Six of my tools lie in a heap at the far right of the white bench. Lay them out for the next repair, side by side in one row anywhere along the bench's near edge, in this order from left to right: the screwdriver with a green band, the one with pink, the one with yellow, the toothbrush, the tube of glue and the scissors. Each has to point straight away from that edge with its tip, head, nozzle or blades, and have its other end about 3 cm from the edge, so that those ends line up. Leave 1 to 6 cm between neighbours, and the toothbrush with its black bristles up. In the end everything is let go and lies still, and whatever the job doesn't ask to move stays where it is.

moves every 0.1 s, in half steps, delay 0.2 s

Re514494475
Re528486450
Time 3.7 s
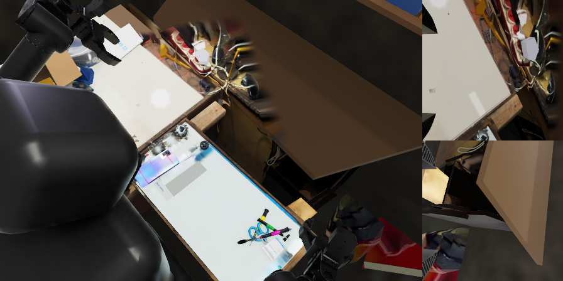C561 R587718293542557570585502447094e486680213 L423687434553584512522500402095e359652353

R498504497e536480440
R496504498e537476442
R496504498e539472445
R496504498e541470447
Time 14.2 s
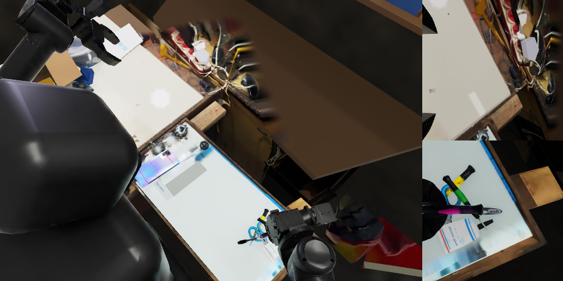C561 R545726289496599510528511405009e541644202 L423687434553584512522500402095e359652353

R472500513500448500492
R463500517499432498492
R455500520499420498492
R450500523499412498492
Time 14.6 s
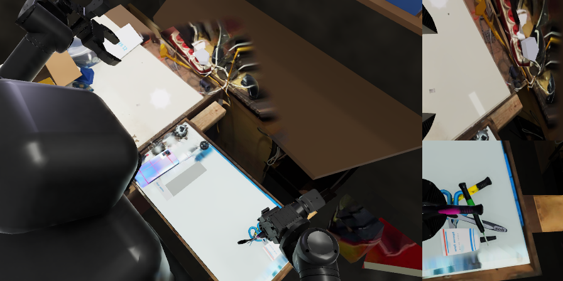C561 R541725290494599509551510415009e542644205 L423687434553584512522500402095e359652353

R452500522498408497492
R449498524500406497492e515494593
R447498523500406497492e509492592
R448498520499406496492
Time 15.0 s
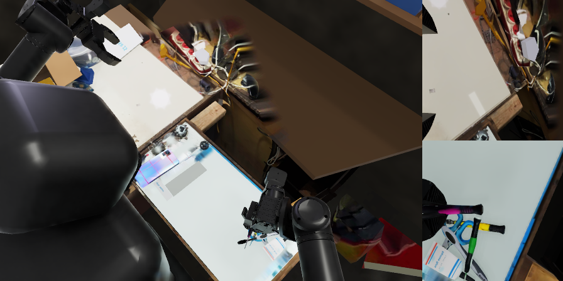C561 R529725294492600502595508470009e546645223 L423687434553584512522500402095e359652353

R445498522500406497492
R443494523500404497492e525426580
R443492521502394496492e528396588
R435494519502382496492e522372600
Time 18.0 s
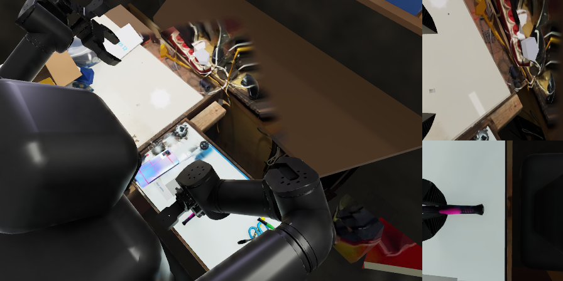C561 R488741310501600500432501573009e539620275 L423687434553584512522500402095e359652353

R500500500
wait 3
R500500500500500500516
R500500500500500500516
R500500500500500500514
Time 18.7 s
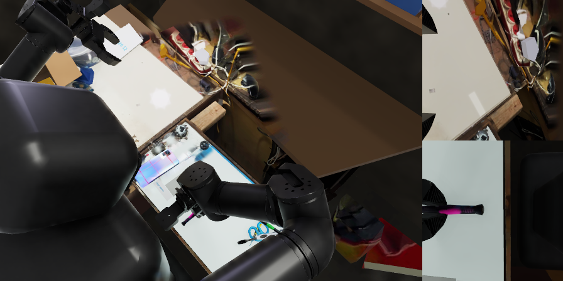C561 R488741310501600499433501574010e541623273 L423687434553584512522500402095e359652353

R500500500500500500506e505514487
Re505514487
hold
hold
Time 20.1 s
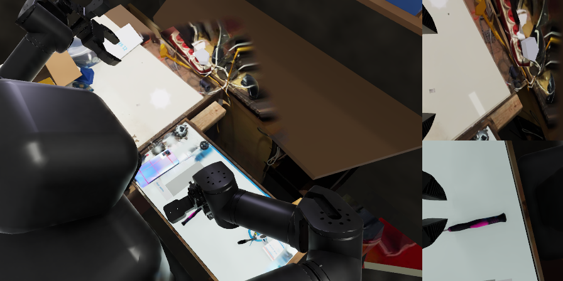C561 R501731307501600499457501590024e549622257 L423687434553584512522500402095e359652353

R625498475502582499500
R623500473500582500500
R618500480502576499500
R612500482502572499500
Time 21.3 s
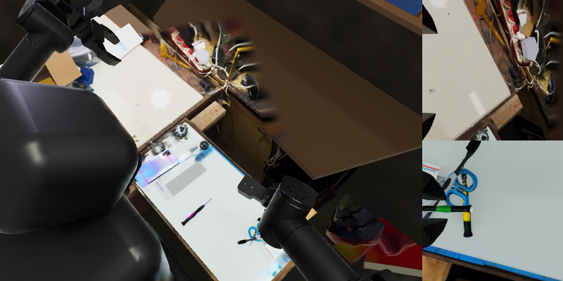C561 R546729298500600500555500583024e555625227 L423687434553584512522500402095e359652353

R498508501501502502500
R498516501
R498526501502502503500
R497532502
R496534501
R497530502
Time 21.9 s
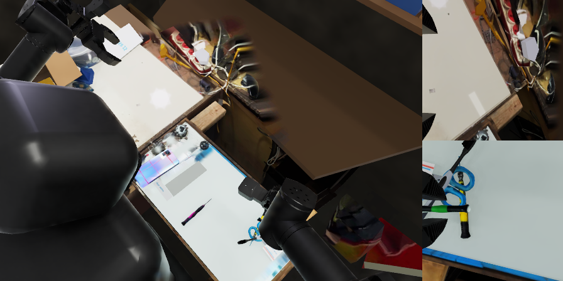C561 R546733298499600501557500582024e554627227 L423687434553584512522500402095e359652353

R498520501
R500512500
R500506503501498502476
R498504501501498502476
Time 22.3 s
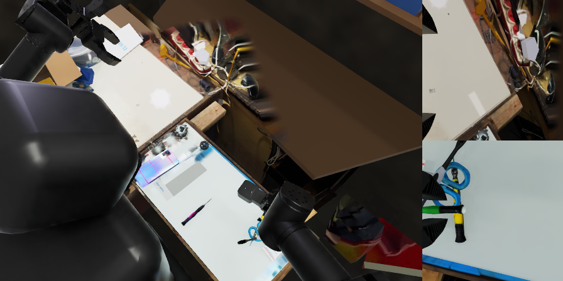C561 R545737298498600501557500582024e553629228 L423687434553584512522500402095e359652353

R500502500500500500484
R500502500499500498492
R500498500499500498492
R499494498500500500492
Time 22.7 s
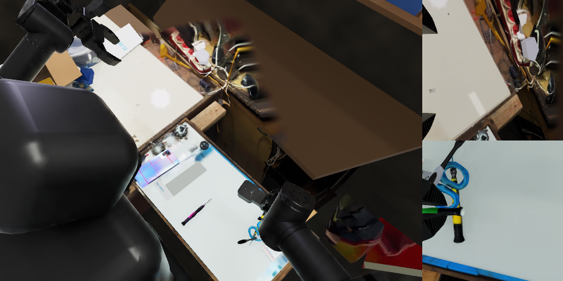C561 R545738298498600502557500582009e553629228 L423687434553584512522500402095e359652353

R499478498
R503464500
R502456506
R501456504
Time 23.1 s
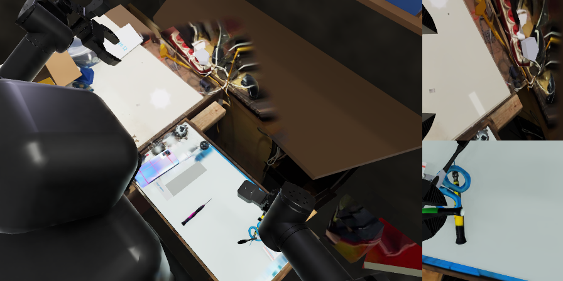C561 R545736297498600501557500582009e554628227 L423687434553584512522500402095e359652353

R502472503
R502488503
hold
hold
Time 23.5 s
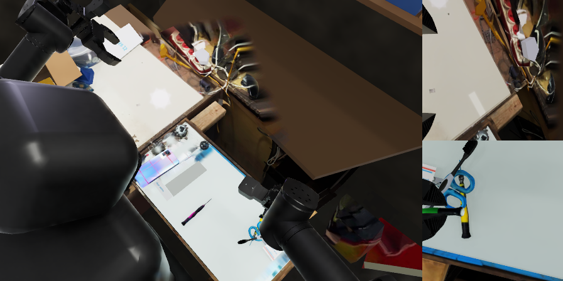C561 R545729298498600502557500582009e554625226 L423687434553584512522500402095e359652353

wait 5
R491500501500494500492
R483500504500490500492
R442502512498468501492
R406502520499450498492
R374502523499434498492
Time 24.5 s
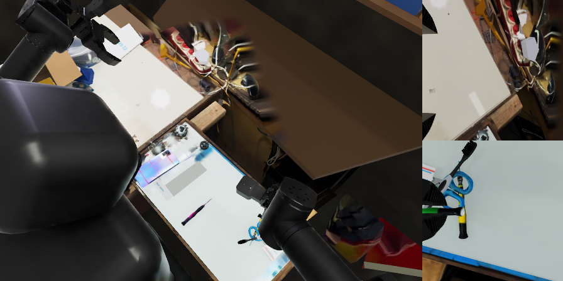C561 R543729299498600502551500586009e555625228 L423687434553584512522500402095e359652353

R364502523497428500492
R360502524498424501492
R363502524500424500492
R363506524499426498492
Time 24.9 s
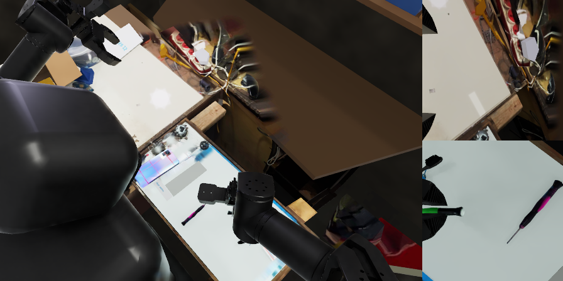C561 R518729304499600500507500600009e553624241 L423687434553584512522500402095e359652353

R363510524499426498492
R374524523500430497492
R387534521500436497492
R423542513499458498492e452542549
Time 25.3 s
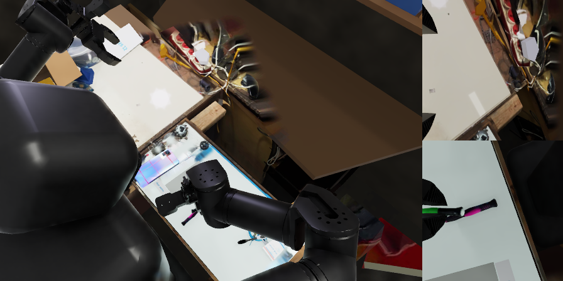C561 R489730310499600500455500589009e546625262 L423687434553584512522500402095e359652353

R455544505500476500492e469552515
R480540500498492501492
R492532499
R499524498e496534483
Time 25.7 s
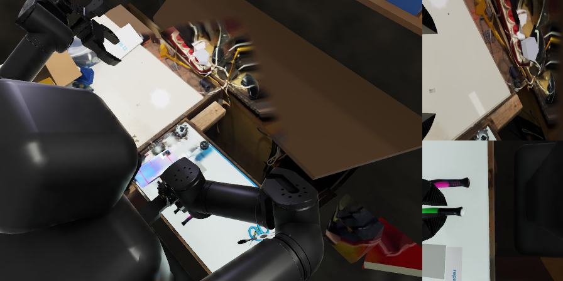C561 R476737313500600500433500574009e538631272 L423687434553584512522500402095e359652353

R498516497e501536477
R497508495498500501516
R497502500500500500516
R500502500500500500514
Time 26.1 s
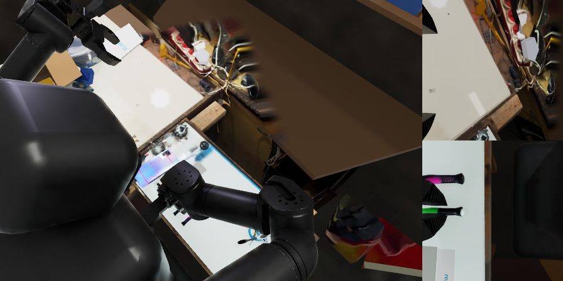C561 R475741313500600500432500573010e537636271 L423687434553584512522500402095e359652353

R499502498501500502506e502512489
Re502512489
R498502497
R496500498
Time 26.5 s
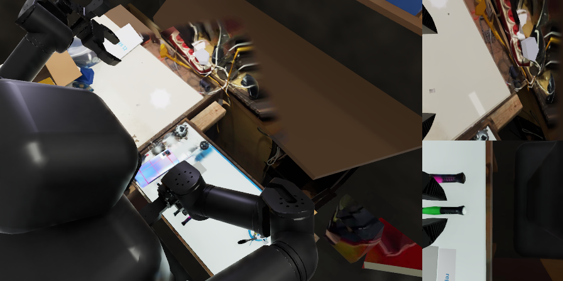C561 R475741313501600501432500573023e537637270 L423687434553584512522500402095e359652353

hold
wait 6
R502488499
R503476498
R533456491501508502500
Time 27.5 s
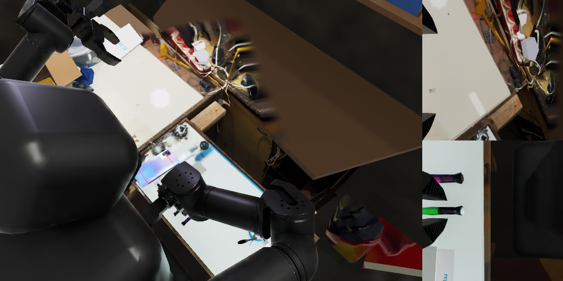C561 R475741312500600500432500573024e538637268 L423687434553584512522500402095e359652353

R562446480501514504500e555472429
R600454465503522508500e569464390
R620466454504528512500
R634482446504530512500
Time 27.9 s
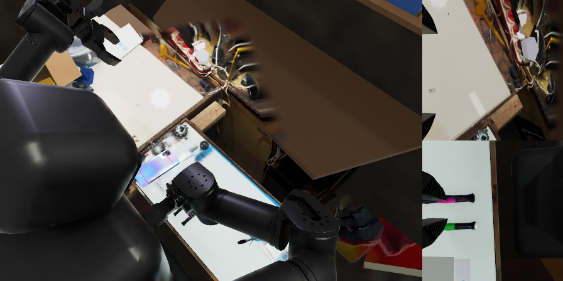C561 R484733309497600500437498578024e545633258 L423687434553584512522500402095e359652353

R633490449505530511500
R635498445505530511500
R639500447507532510500
R633500449506530508500
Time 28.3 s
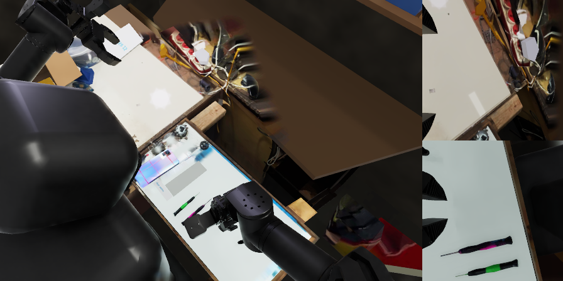C561 R509729298488599505455490589024e554624232 L423687434553584512522500402095e359652353

R621500453505528507500
R582500471502520503500
R547500484501510502500
R517498496
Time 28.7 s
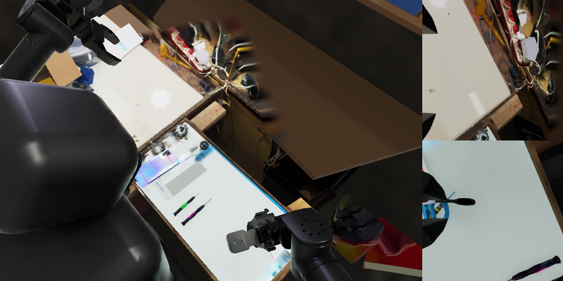C561 R533730288484598512474484595024e554619214 L423687434553584512522500402095e359652353

R512500499e497506492
Re498506494
hold
hold
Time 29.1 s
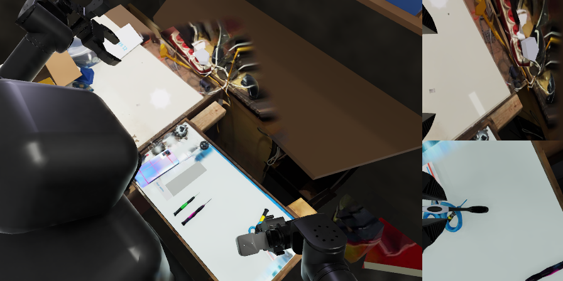C561 R537729287483598512476484596024e554618211 L423687434553584512522500402095e359652353

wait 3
R498506501
R500514503
R499524506
R499532506
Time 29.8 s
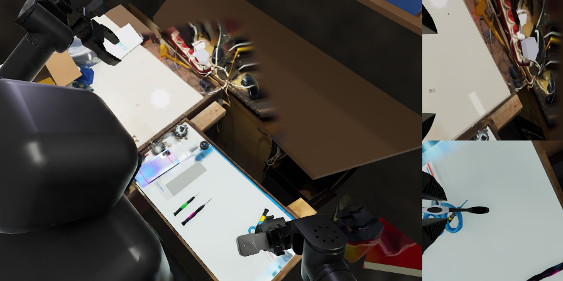C561 R537730287483598512476484596024e554619211 L423687434553584512522500402095e359652353

R497532502
R497530502
R497520502
R497512502
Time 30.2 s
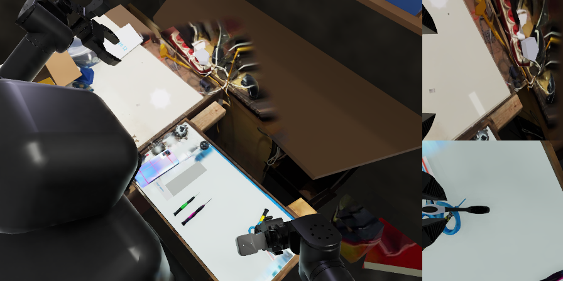C561 R537735288483598513476483596024e554621214 L423687434553584512522500402095e359652353

R498506501500502500477
R498504501500502500477
R498502501500500500484
R497500500500500500492
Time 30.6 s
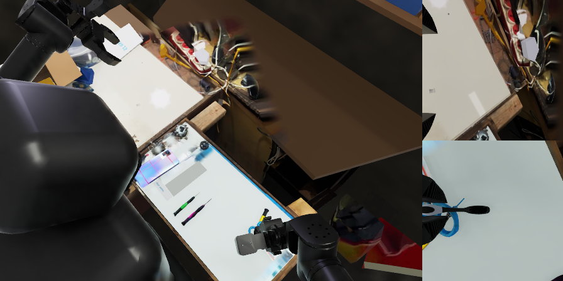C561 R537738288483598513477484596013e554623215 L423687434553584512522500402095e359652353

R497496500500500500492
R496494501501500502492
R500482500
R501470502
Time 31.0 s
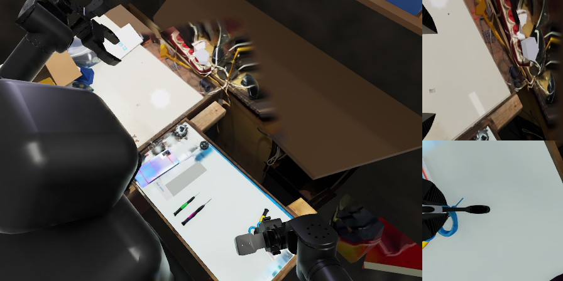C561 R537738288483598513477484596010e554623215 L423687434553584512522500402095e359652353

R502462506
R499460506
R499476506
R501490504
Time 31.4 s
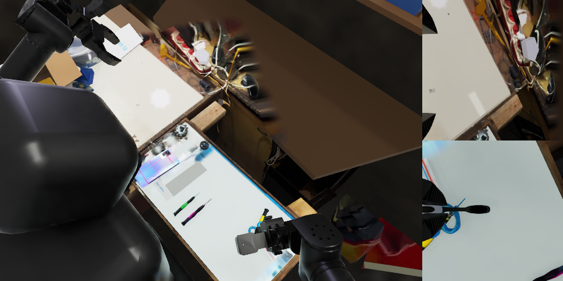C561 R537732287483598513477484596010e554620213 L423687434553584512522500402095e359652353

R500496503
R500498503
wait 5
R500488503500502500492
R498480501499504498492
R496476505499520498492
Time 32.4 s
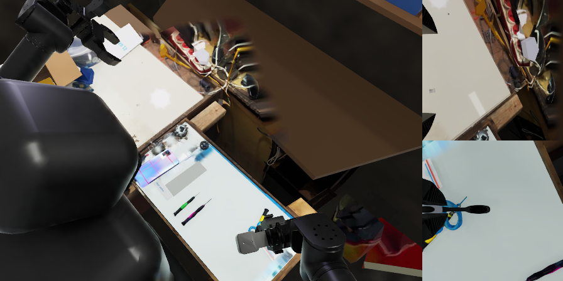C561 R537730288483598513478483596010e554619212 L423687434553584512522500402095e359652353

R489476508499532498492
R478486511498552497492
R471498511496568498492
R460502509494578499492
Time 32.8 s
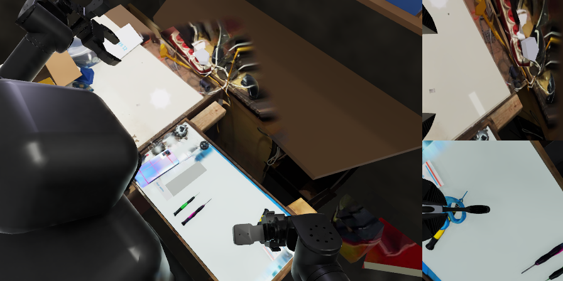C561 R537726290488598515496485599010e553619209 L423687434553584512522500402095e359652353

R461500518496576501492
R467498512496550501492
R468498513496554501492
R469500515494578499492
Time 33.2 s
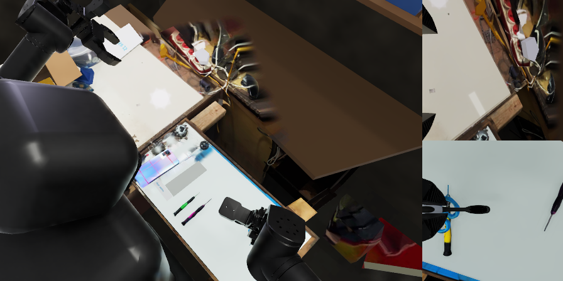C561 R532726292497599515547488588010e552626213 L423687434553584512522500402095e359652353

R456494521495586503492
R470498516499550506492
R481494518496568501492e486532566
R471494521495588503492e485532562
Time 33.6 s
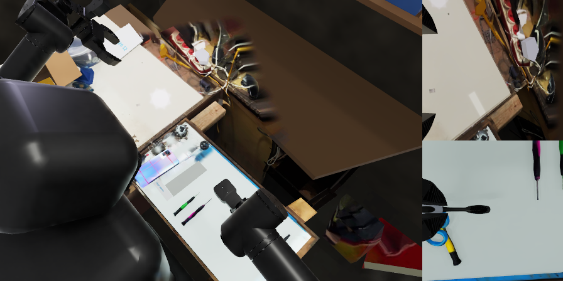C561 R526726293503599511580491559010e549639222 L423687434553584512522500402095e359652353

R463492521492614506492e488522548
R458484527489638508492e488522531
R463480527484658509492e485524513
R476496515475670510492e480534497
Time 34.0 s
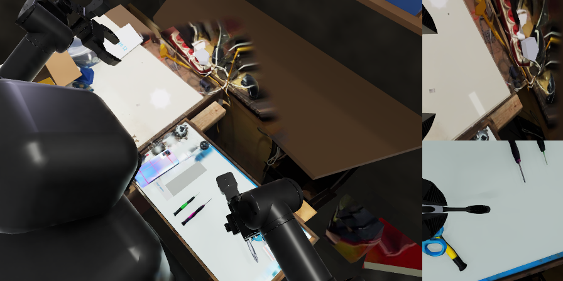C561 R521728297503599513594493535010e547643227 L423687434553584512522500402095e359652353

R485516493468670513492e474542484
R490544475468640513492e470544479
R480558472477602512492e470544482
R478558483489554508492
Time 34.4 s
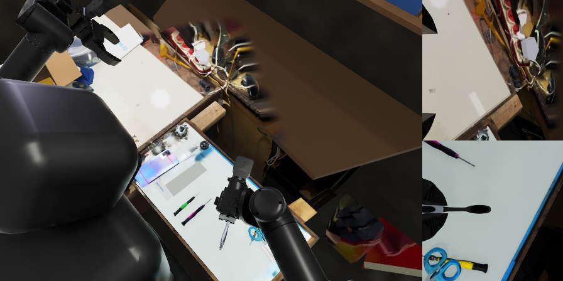C561 R516727304503600508590501457010e545647228 L423687434553584512522500402095e359652353

R484550494495522503492
R494540499498508501492
R493534497
R498522497e506494508
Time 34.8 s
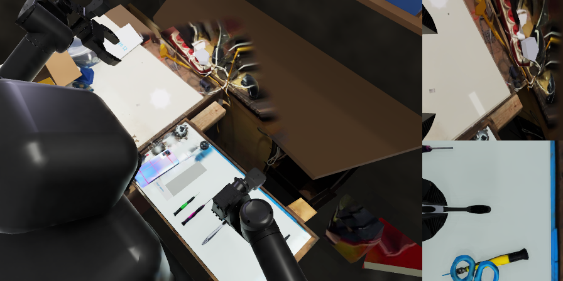C561 R513737302500600500568500427010e541653226 L423687434553584512522500402095e359652353

R496514498e509490509
R502504499500500497517
R502502499500500500517
R499500498500500500515
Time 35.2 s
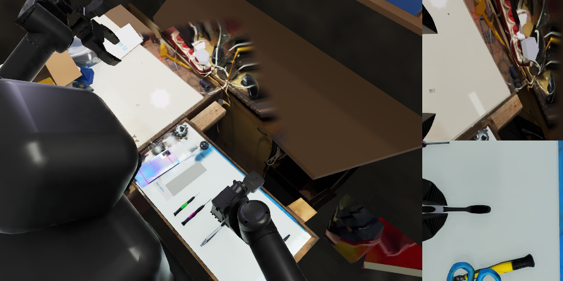C561 R513741302500600500568500426010e541653227 L423687434553584512522500402095e359652353

R502502499500500500506
hold
hold
hold
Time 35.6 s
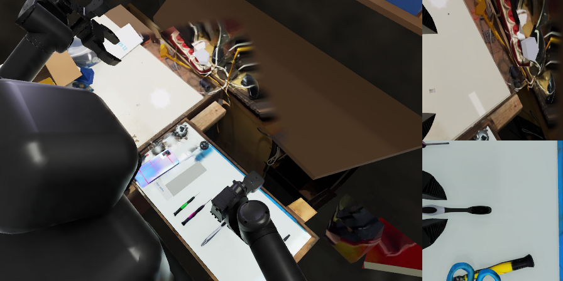C561 R512741302500600500568500426025e541653227 L423687434553584512522500402095e359652353

R502490496
R502478496
R528464487501502502500
R554458479502504503500
R588468465505508504519
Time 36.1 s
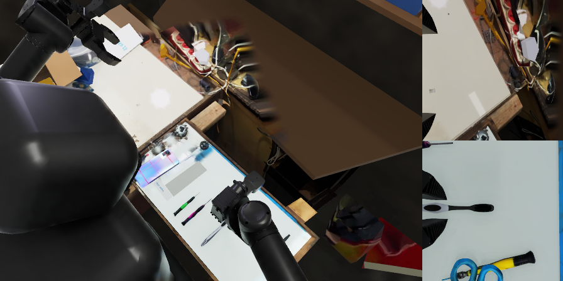C561 R512739301499600500568500427025e541652227 L423687434553584512522500402095e359652353

R599482456506508505519
R612494447503510505532
R613496449503510505523
R611498448503510505515
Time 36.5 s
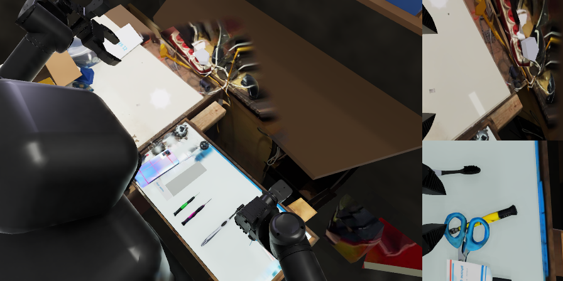C561 R527734294495600503565505424038e546643216 L423687434553584512522500402095e359652353

R607498451505510504506
R574498467504508502500
R548498481
R517498496
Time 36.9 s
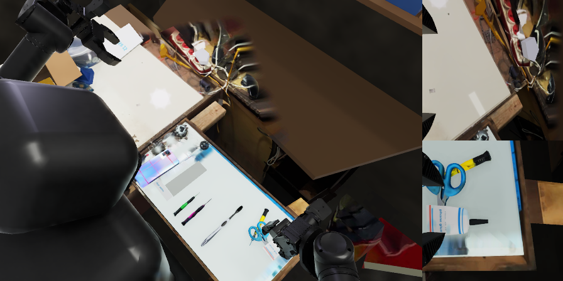C561 R550733283491599507559511420061e548635208 L423687434553584512522500402095e359652353

R509498499
hold
hold
hold
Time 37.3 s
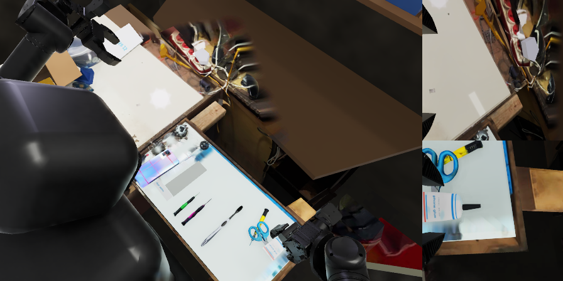C561 R554733281491599507558511420061e548634208 L423687434553584512522500402095e359652353

hold
R501506504501498502496
R500514507502498503500
R500524510
R499530508500498503500
R493534505
R494532499
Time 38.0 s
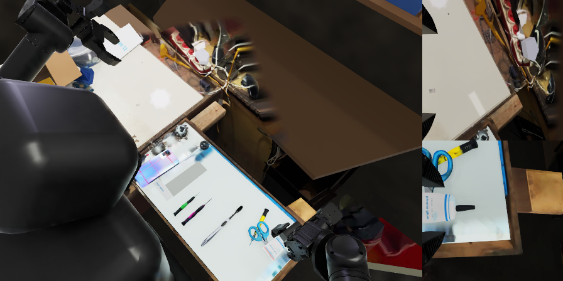C561 R555735283490599509559513420058e548635209 L423687434553584512522500402095e359652353

R493522497
R494514499
R496508501501500502460
R494506499501500502460
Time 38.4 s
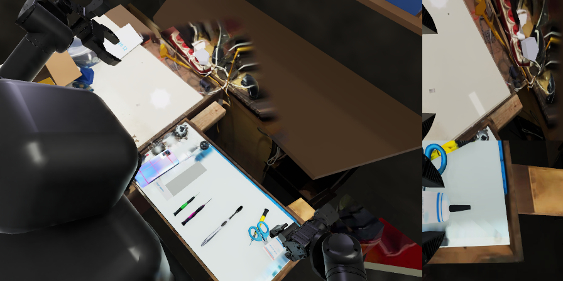C561 R554740283489599508560513421058e548637212 L423687434553584512522500402095e359652353

R496504498500500500460
R498504497497500500469
R497502495497500500473
R496498498498500501473
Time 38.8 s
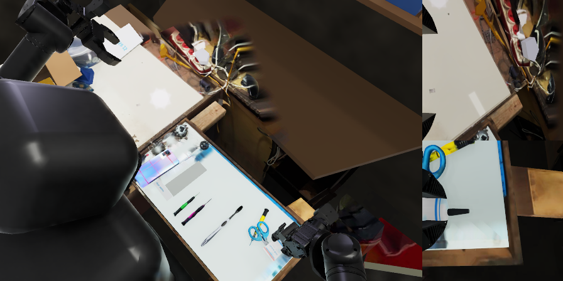C561 R554740284488599509560514421028e548637212 L423687434553584512522500402095e359652353

R496484498500500500473
R499470498
R501462502
R502462503
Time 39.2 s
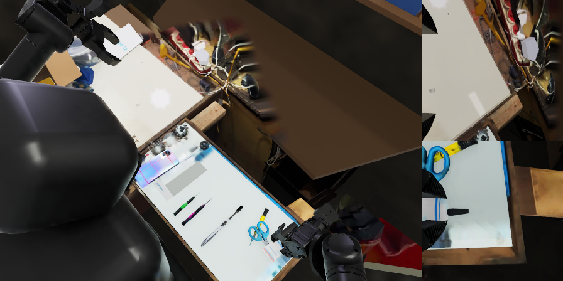C561 R553739283488599508560514421028e548636211 L423687434553584512522500402095e359652353

R500478500
R500492500
hold
hold
